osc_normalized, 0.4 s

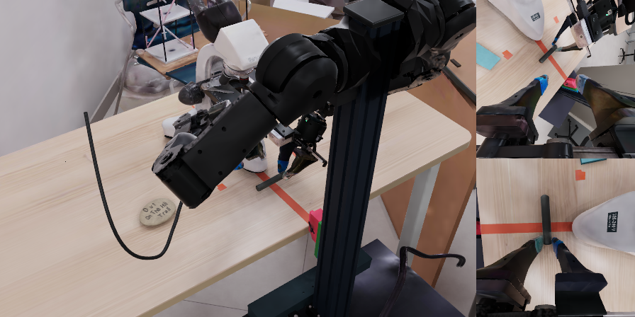R 227 -29 28, 2 53 -85, 100 -4 0, 15. L 199 84 142, 5 -70 -71, -58 -60 55, 49. Camera -564 646 953, 63 -43 -65, -57 -82 0

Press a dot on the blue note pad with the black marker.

[-0.022, 0.045, 0.088, 0.275, -0.088, 0.024, 1.00, 0.003, 0.000, 0.002, -0.002, -0.005, 0.004, -0.03]
